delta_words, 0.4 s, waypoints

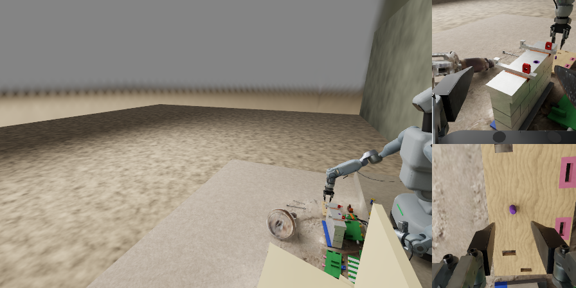R 1064 1113 1843, -1 100 -1, 92 0 -38, 39. L 983 879 1240, -29 16 94, 96 6 29, 81. Camera 1219, 0 28 96, 100 0 0

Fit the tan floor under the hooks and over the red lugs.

R right 1 down 57 near 2 tipright 1 close 15 L right 0 close 1
